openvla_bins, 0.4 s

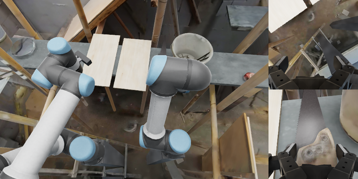R 217 -187 1182, 19 -21 96, 97 22 -14, 72. L -283 -42 848, 3 44 90, 77 56 -30, 85. Camera 1049, -2 -45 -89

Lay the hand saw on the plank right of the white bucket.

122 122 107 128 128 128 96 128 128 128 128 128 128 255
